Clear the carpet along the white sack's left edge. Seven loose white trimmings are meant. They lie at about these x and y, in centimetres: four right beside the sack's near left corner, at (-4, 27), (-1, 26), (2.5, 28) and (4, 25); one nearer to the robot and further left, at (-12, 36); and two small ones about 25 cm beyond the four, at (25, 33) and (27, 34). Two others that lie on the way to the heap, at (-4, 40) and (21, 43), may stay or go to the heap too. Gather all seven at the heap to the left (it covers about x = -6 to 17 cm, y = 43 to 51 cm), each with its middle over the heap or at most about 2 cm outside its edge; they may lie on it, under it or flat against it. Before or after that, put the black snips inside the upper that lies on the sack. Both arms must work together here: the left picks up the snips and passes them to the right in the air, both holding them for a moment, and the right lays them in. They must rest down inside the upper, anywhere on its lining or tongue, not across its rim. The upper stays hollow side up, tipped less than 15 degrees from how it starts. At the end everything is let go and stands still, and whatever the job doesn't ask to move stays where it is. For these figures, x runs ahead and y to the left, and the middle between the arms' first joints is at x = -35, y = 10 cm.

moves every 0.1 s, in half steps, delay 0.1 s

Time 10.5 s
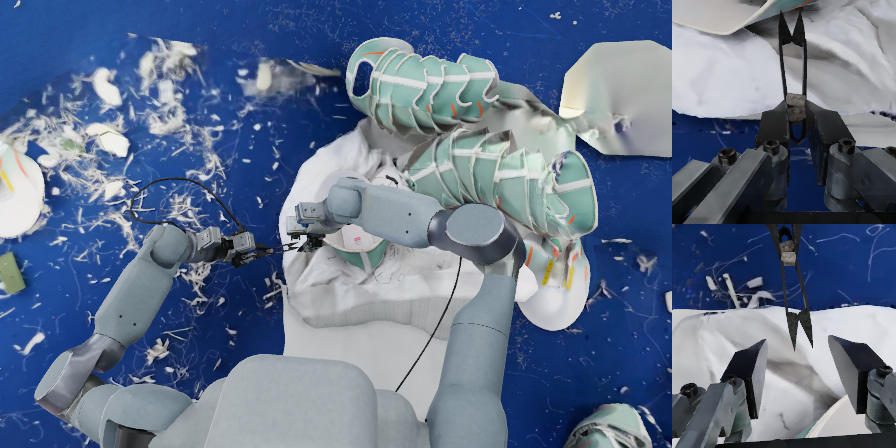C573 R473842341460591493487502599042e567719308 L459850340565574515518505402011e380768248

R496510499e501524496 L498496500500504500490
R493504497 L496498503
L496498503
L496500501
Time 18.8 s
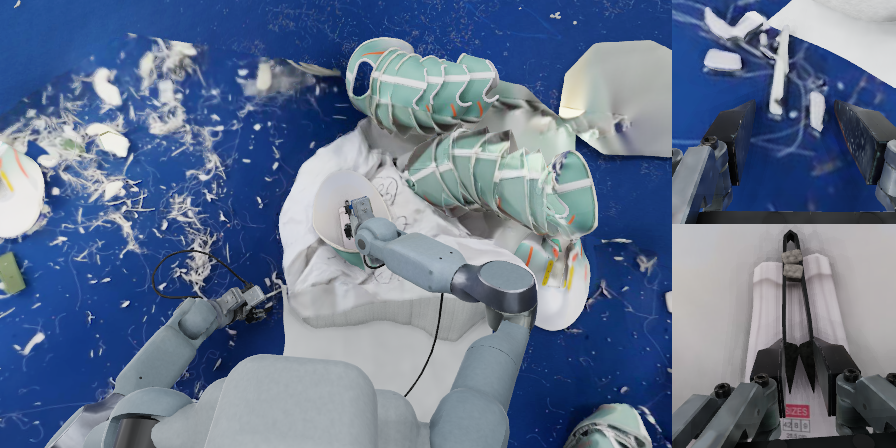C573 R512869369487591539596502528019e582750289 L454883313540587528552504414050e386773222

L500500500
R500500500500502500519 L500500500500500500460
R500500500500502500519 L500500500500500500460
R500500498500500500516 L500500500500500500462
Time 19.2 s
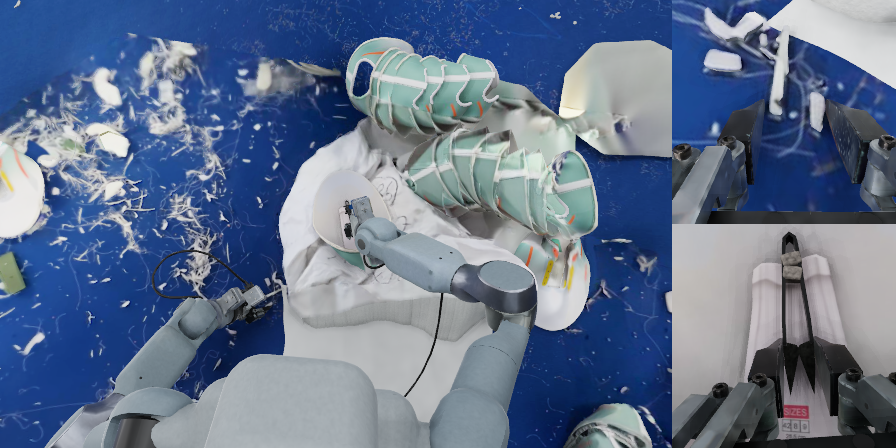C573 R512869369487591539596502528026e582750289 L454883313540587528552504414029e386773222

R500502498500500500505 L500500500500500500480
L500500500500500500483
L500500500500500500483
L500500500500500500483
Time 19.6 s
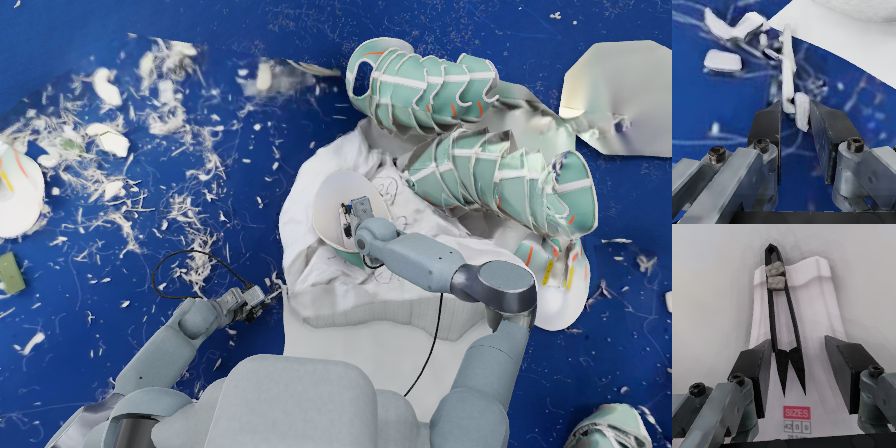C573 R512869369487591539596502528036e582749289 L454883313540587528552504414017e385772222

R502488498 L498488502
R502474498 L496478503
R500452502 L479468507500492500490
R497436505 L463464510500484500490
R494428503 L450478514500478502490
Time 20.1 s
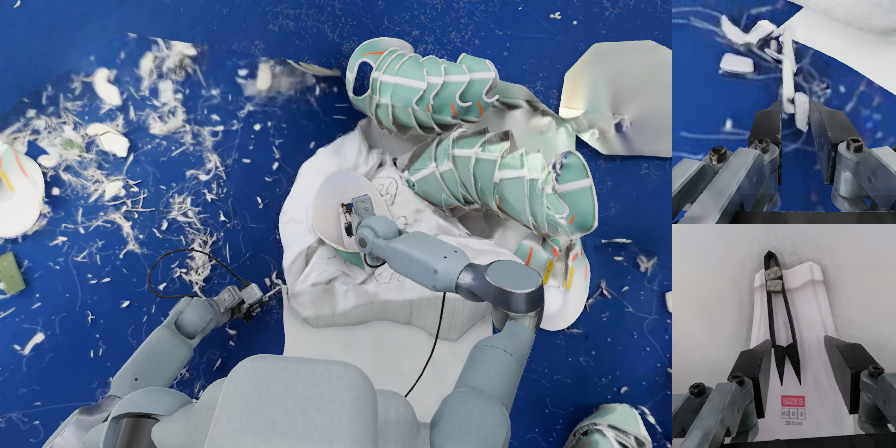C573 R513863369488591539596501527036e585747288 L452879314539587530555504417017e384771220

R494428501 L444492515500474500490
R496430501 L442498515500472500490
R500430498 L441500513500470500490
R509432493500500500525e531454501 L444500515500470500490
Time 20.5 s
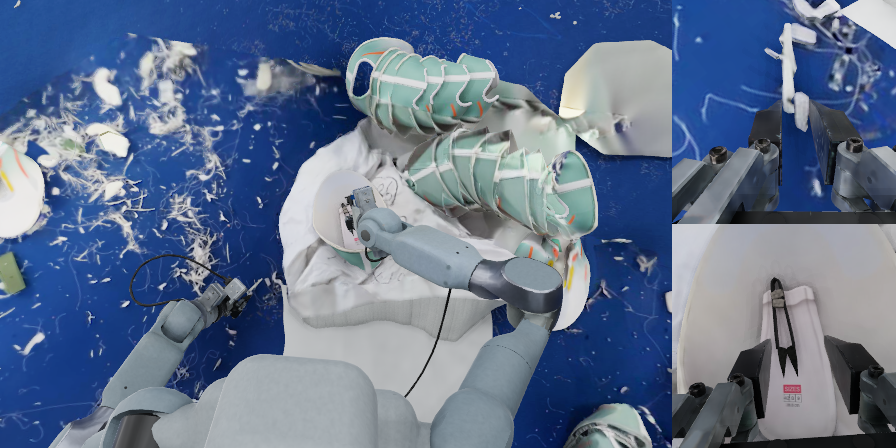C573 R513850369488591539596501527036e591741288 L440877317532587537570504429017e384770214

R514434488500500500525e534450499 L444502515500470500490
R525440480500498500516 L442500515500470500490
R530448471 L441502513498470500490
R535454468 L440502516500470500490
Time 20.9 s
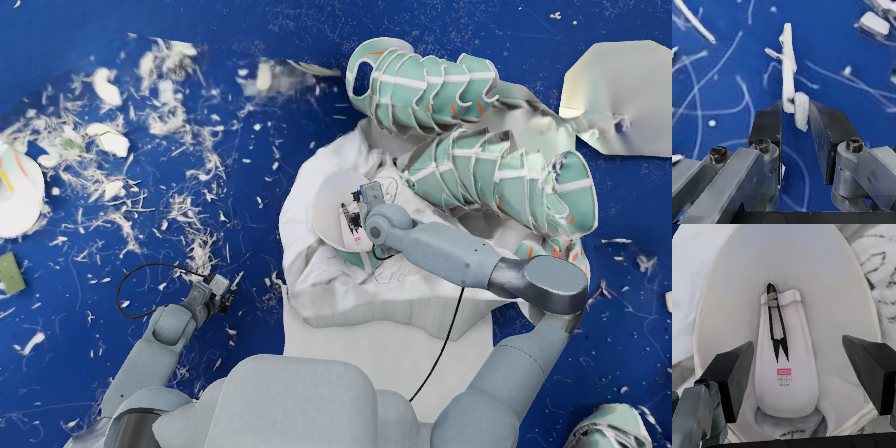C573 R517837365488591538596502527060e598732287 L429877321523587543584504446017e388771209

R533456468 L442502515500470500490
R535456468e541452475 L439504512498472500490e509504493
R532458471e537450478 L447502512500476500490e504502499
R521470480 L463502508500486500490
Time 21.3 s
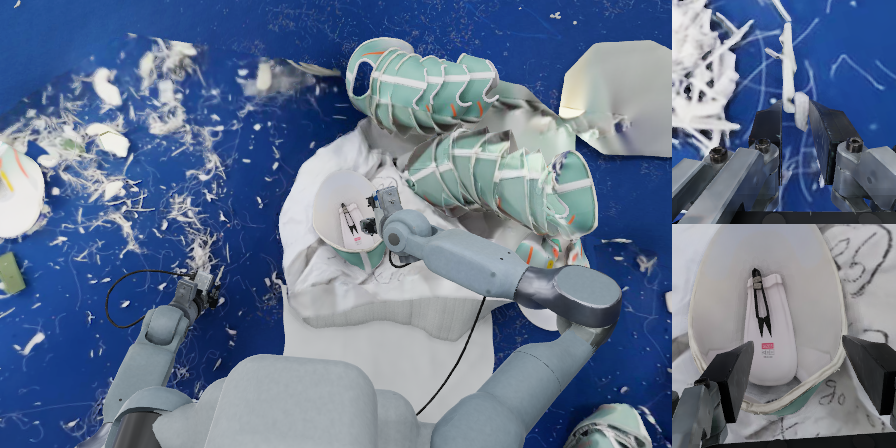C573 R525829359487592538596502527060e607726281 L417877324514587547593504464017e391773206

R515478481 L471506507500492500490
R517480481 L473508506500492500490
R518482483e515468492 L473506508500494500490
R514484486e510466496 L479504507500496500490
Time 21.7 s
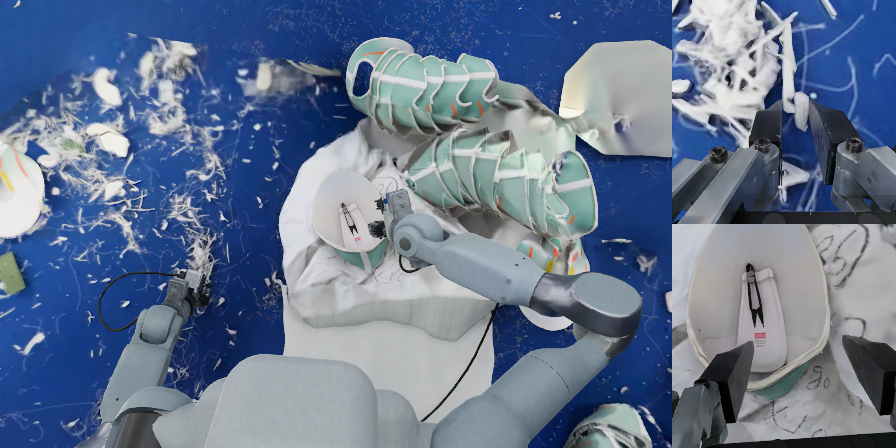C573 R529825356487591538596502527060e611721277 L411879325511587547595504470017e392773207

R511486490 L483502507500496500490
R509488491 L485502506e483492511
R507490491 L487502506e480490511
R507492491 L486504504
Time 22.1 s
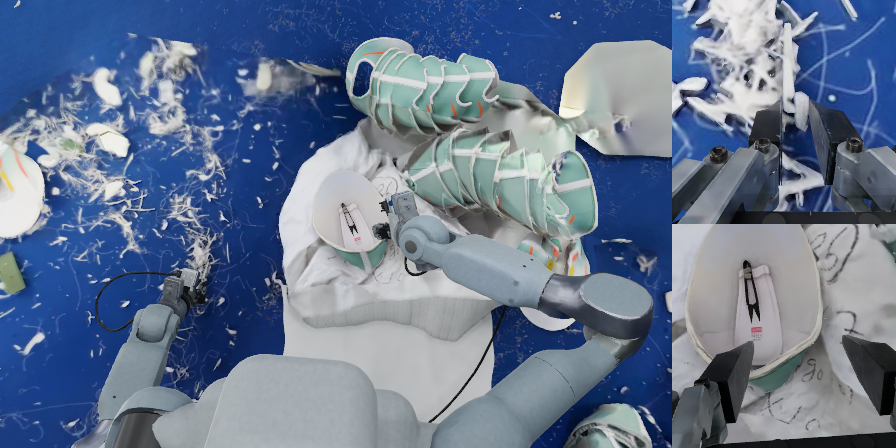C573 R531822354487591539596502527060e613716276 L408879326510587548596504473017e391773208

R507492491e504474501 L490504504
R507492491e503470504 L490502504
R506492497 L492500503
R502496498 L496498503
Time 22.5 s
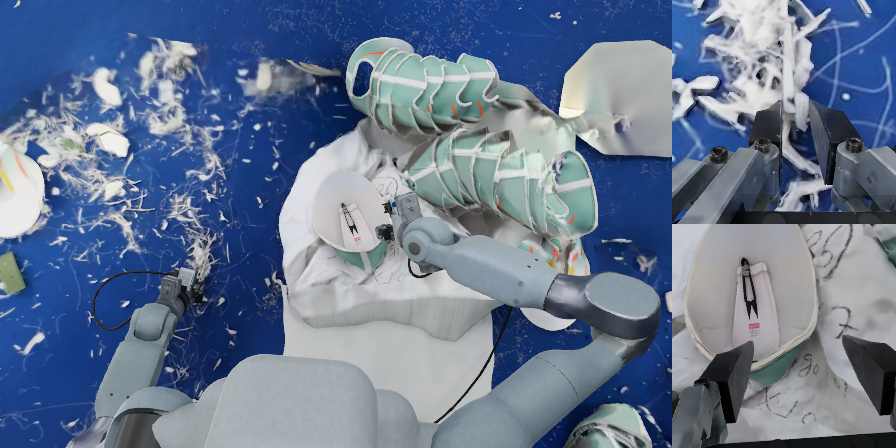C573 R533821353487591538596502528060e614713276 L406880327510587548596504473017e389772209

hold
hold
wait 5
L500498500500498500536
L500496500500498500536
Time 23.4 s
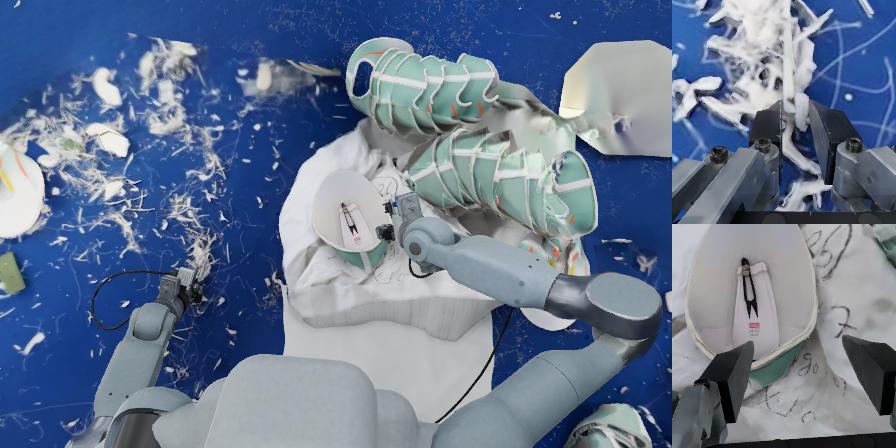C573 R533820353487591538596502528060e614712276 L406880327510587548596504473019e389772209

L514492500500500500529
L528490498498500500510
L550488498491492497500
L565488500485486496500e524520512
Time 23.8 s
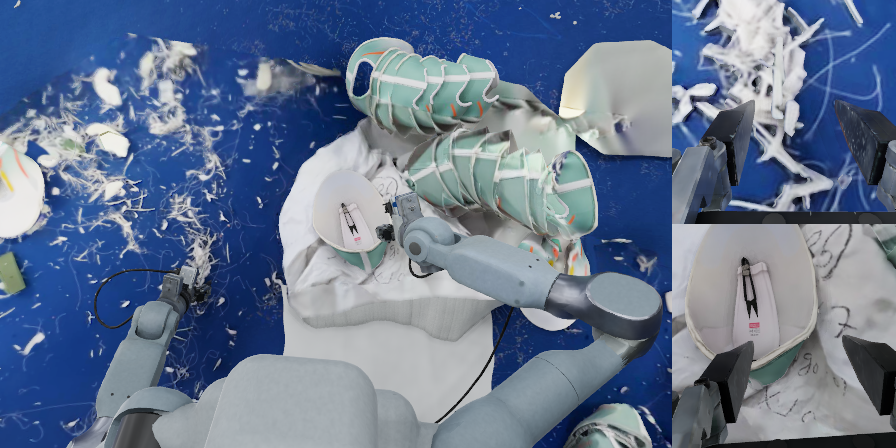C573 R533820353487591538596502528060e614712276 L409879327509588546597504474051e390773210

L570488509483482495500e512518535
L564494510477480496500
L562498506475478496500
L554498506474480500500
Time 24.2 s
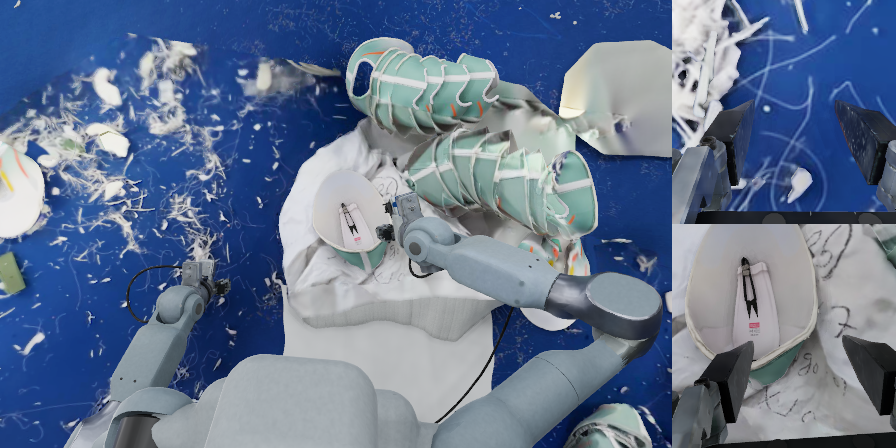C573 R533820353487591538596502528060e614712276 L421877327507594533600496491051e389774219

L561500504474482500500e482494604
L556500505474480500500e505504594
L550500508475480498500
L556500509475478496500
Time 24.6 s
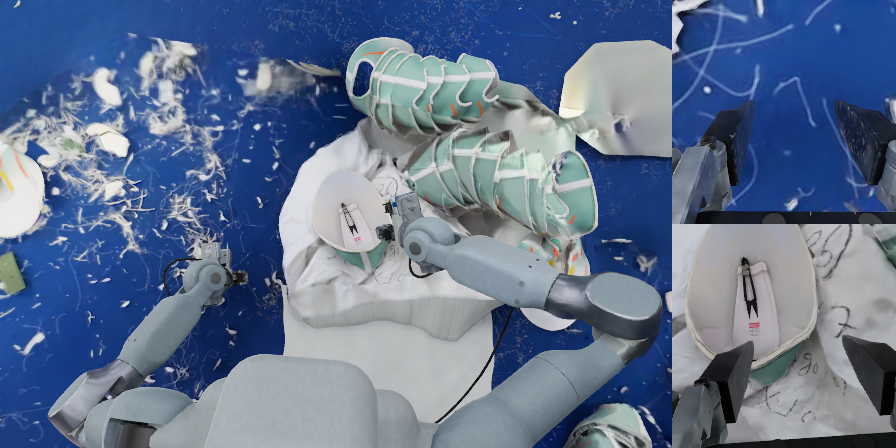C573 R533820353487591538596502528060e614712276 L433877327504599514599495508051e386774239

L556502505473476496500e549522565
L554500510475476498500
L552502508475476498500
L557504505473476496500e549508567
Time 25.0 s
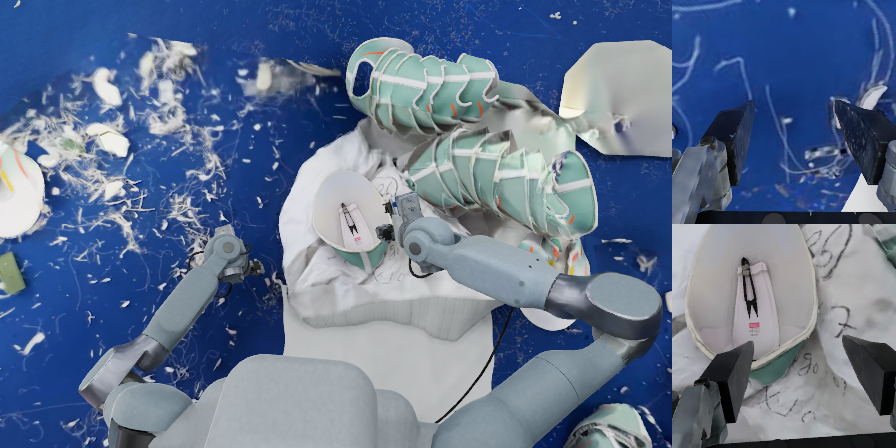C573 R533820353487591538596502528060e614712276 L444877328506600495596495527051e396778251

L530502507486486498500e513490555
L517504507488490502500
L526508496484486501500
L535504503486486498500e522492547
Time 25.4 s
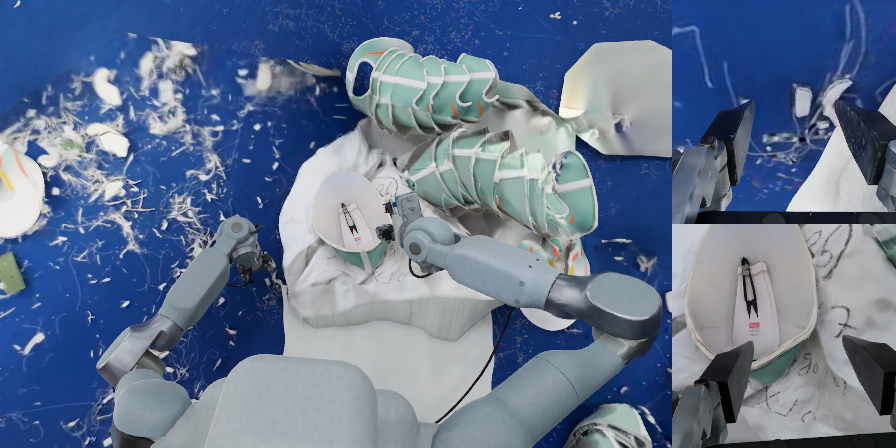C573 R533820353487591538596502528060e614712276 L452878328509598483592498539051e402779261

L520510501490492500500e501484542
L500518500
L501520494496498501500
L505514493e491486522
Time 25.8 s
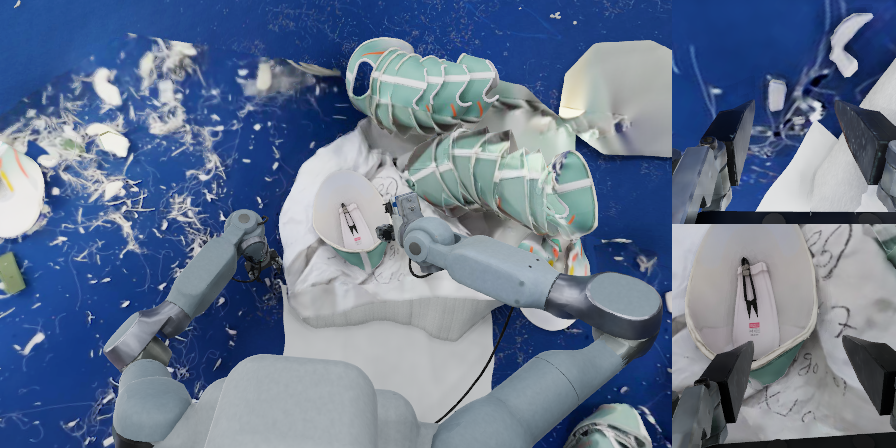C573 R533820353487591538596502528060e614712276 L456880328511597478590500544051e404777267

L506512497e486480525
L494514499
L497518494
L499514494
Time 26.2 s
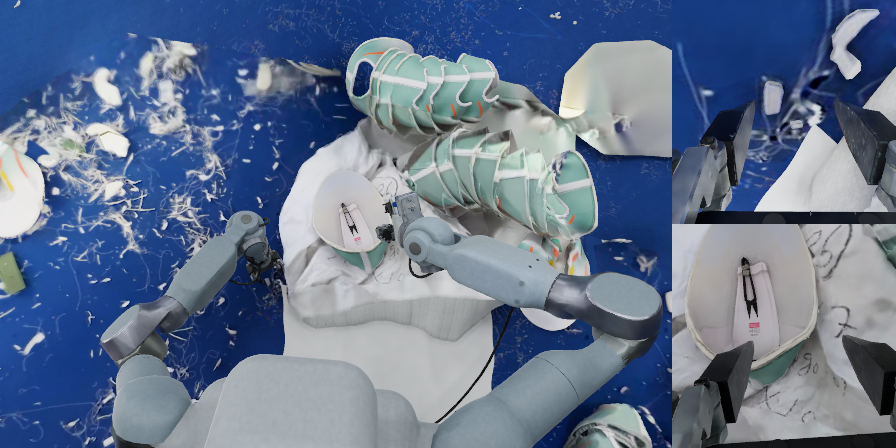C573 R533820353487591538596502528060e614712276 L456882328512597477590499544051e403775270

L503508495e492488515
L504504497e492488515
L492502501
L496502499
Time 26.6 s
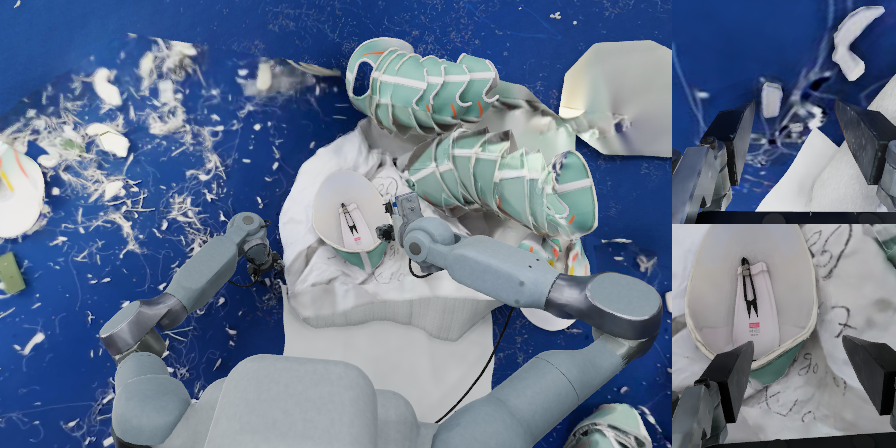C573 R533820353487591538596502528060e614712276 L457883328512597477590499544051e402774272

hold
hold
L498500498500500502460
L500500498500500502460
L502500498500500500461
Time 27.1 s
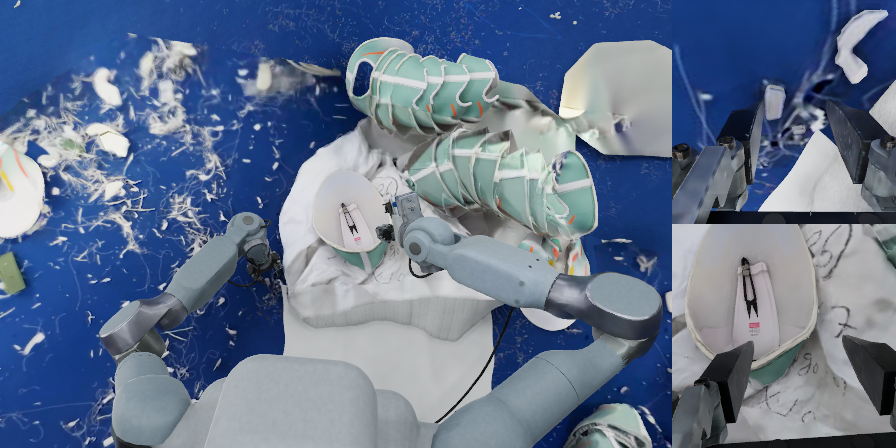C573 R533820353487591538596502528060e614712276 L456883328512597477590500544030e402774272

L502500498500500500480
L502500498500500500489
L500500498500500500489
L500500498500500500490
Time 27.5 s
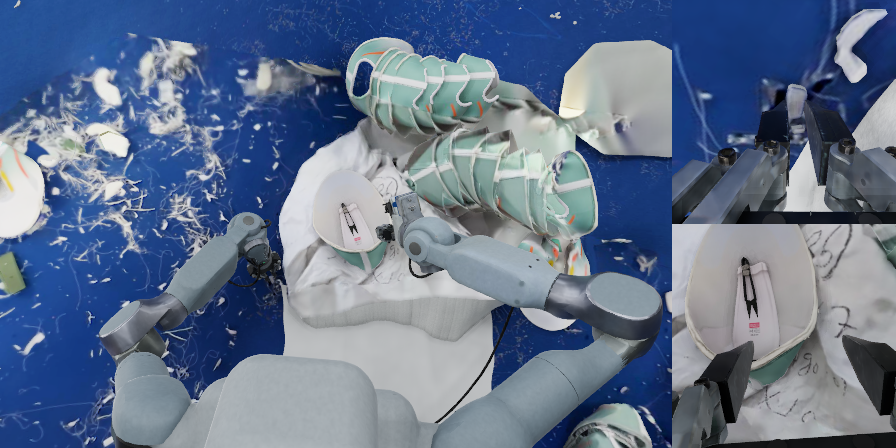C573 R533820353487591538596502528060e614712276 L456883328511597477590500544011e402773272

L498488498
L496474501
L475468510500496498490
L458468517500490498490e457470511
L441482522500486502490e457466511
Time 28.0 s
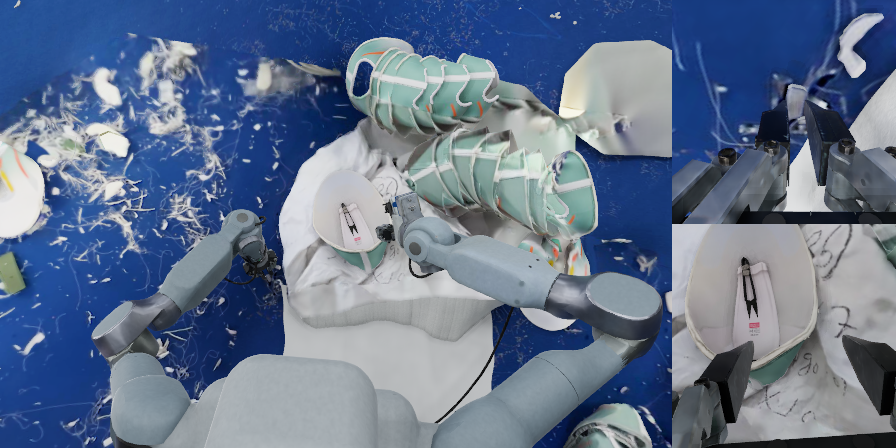C573 R533820353487591538596502528060e614712276 L453879328513596477588499547011e399772271

L437494526500488502490
L440502520500486500490
L433502523500484500490
L437502522500484500490
